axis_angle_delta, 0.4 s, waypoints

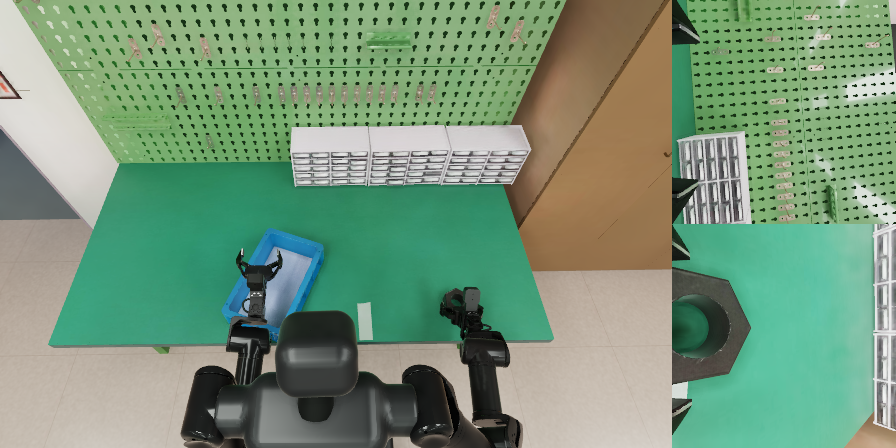R 442 -485 29, 76 -5 -64, -6 -100 1, 107. L 541 206 277, 98 1 19, 3 -100 -9, 107. Camera -161 -39 1403, 57 0 -82, -1 -100 0

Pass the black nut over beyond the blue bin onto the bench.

right position: -0.2 0.3 -1.2; rotation: 0.92 0.32 0.23 0.2; gripper: 10.5
